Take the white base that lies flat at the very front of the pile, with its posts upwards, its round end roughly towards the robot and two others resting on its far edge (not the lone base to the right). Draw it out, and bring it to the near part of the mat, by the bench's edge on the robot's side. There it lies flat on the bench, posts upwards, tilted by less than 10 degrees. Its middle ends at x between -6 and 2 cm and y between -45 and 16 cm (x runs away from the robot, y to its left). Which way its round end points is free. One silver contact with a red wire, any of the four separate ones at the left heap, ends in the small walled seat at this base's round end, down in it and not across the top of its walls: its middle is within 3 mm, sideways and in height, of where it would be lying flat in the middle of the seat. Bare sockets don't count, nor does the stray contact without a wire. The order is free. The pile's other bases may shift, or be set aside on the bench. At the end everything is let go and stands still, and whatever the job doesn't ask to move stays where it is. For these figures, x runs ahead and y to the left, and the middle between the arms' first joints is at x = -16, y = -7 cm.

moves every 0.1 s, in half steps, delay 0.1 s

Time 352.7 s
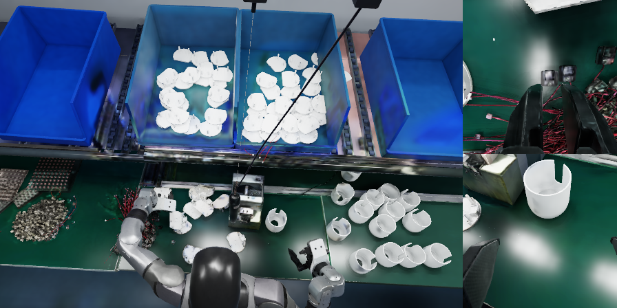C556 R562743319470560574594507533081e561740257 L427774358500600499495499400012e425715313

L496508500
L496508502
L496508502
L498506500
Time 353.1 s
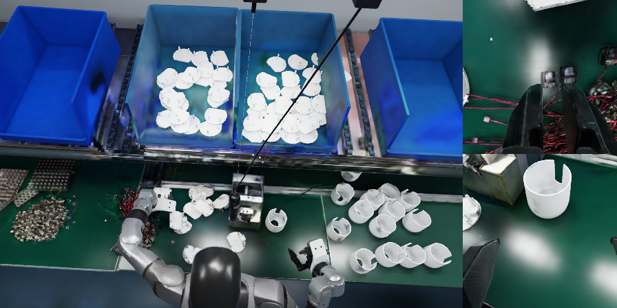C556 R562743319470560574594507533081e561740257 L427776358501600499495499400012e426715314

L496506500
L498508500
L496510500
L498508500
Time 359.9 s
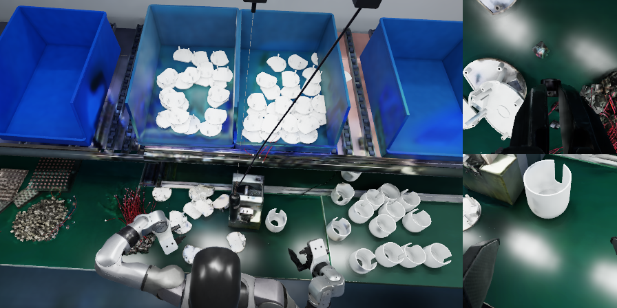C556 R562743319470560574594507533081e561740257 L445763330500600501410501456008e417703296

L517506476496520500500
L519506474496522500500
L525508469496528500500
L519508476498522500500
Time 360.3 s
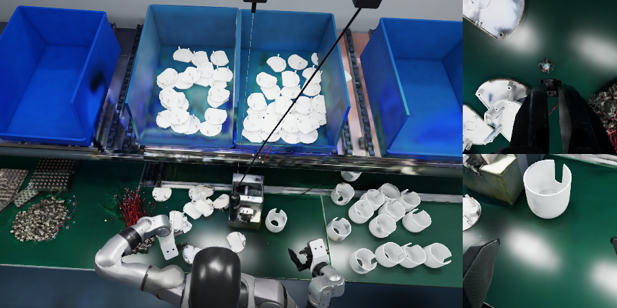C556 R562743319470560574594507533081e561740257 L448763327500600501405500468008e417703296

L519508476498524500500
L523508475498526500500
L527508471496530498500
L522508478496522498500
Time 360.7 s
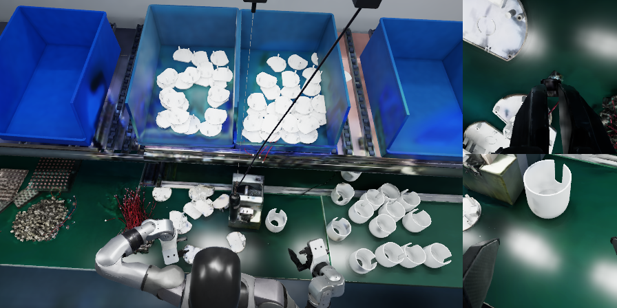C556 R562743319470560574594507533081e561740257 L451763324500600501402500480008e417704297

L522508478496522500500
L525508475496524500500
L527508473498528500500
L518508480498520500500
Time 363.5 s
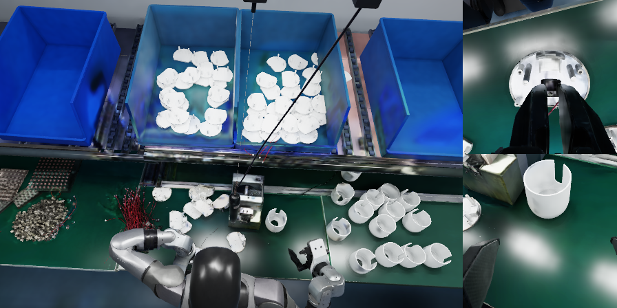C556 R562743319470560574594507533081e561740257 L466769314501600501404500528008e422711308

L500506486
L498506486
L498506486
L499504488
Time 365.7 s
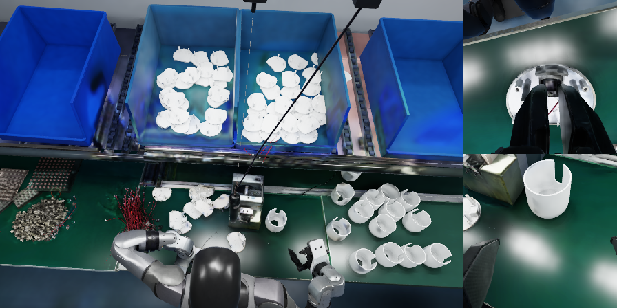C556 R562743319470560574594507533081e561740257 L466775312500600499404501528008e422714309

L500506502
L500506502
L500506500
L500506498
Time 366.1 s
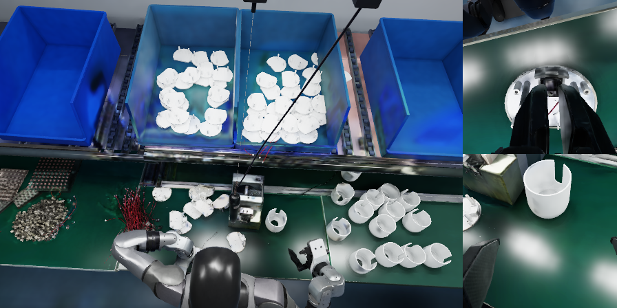C556 R562743319470560574594507533081e561740257 L466776312500600499404501528008e422715309

L500504496
hold
hold
hold
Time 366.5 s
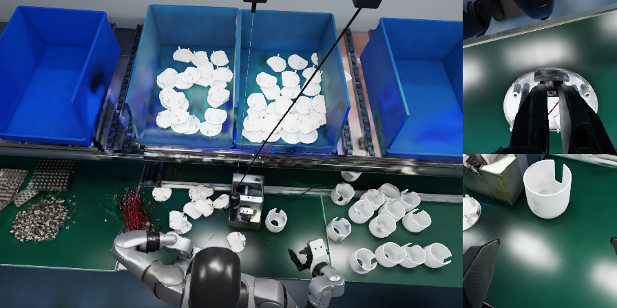C556 R562743319470560574594507533081e561740257 L466776312500600499404500528007e422715309

hold
L500500498500500500507
L500500498500500500507
L500500498500500500505
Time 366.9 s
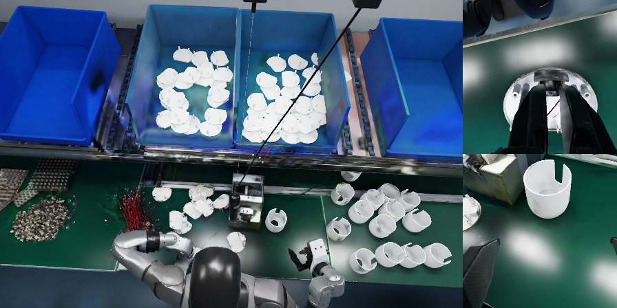C556 R562743319470560574594507533081e561740257 L466776312500600500404500528010e422715309

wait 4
L498494500
L498488500
L498474500
L502464500
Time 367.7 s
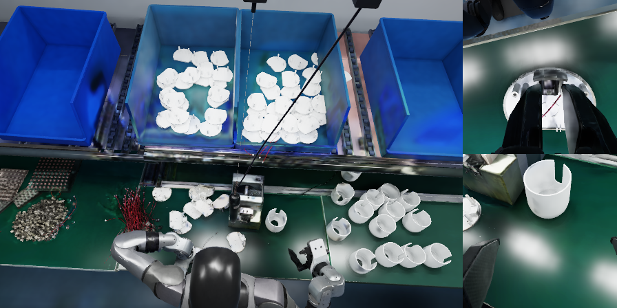C556 R562743319470560574594507533081e561740257 L465775312500600500404500528013e422713308

L499446506
L493434511
L484428518500502498540
L480428522498502498540
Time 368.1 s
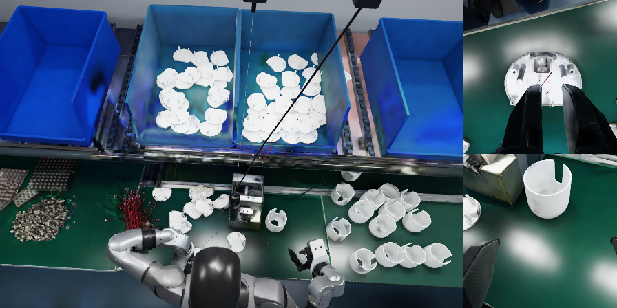C556 R562743319470560574594507533081e561740257 L464765314500600501404500528027e421708306

L488452515498500498540
L499476506498500498536
L502492502498500498523
L501494506502500500509
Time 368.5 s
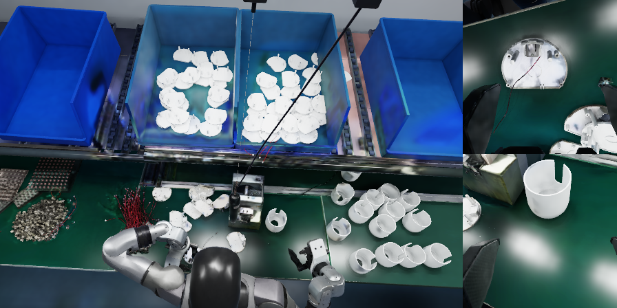C556 R562743319470560574594507533081e561740257 L462759315500600499404500529076e420704304

L503494506
L503494506
L502496504
hold
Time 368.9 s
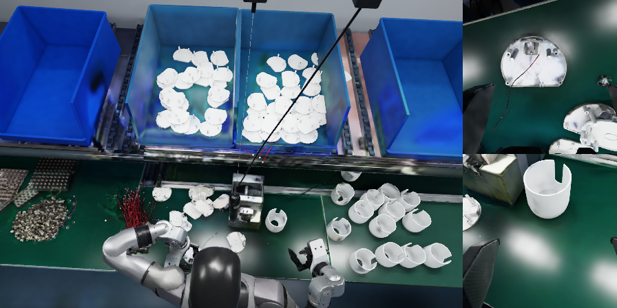C556 R562743319470560574594507533081e561740257 L462759316500600500404500529081e420704304

hold
hold
hold
hold
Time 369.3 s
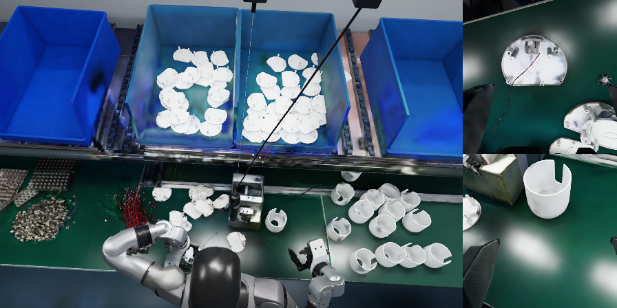C556 R562743319470560574594507533081e561740257 L462759316500600500404500529081e420704304

hold
hold
hold
hold
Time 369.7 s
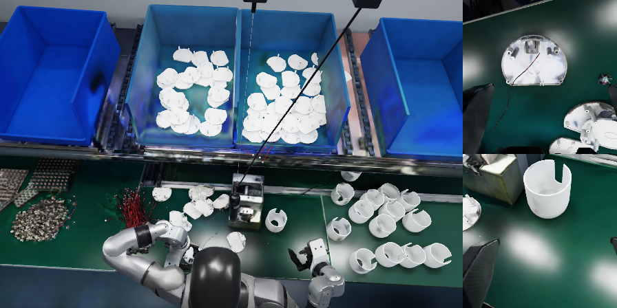C556 R562743319470560574594507533081e561740257 L462759316500600500404500529081e420704304

hold
hold
hold
hold
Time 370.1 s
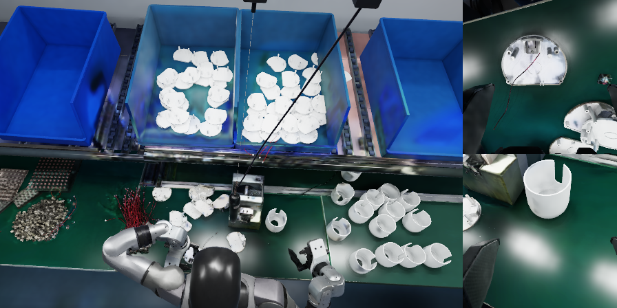C556 R562743319470560574594507533081e561740257 L462759316500600500404500529081e420704304

done
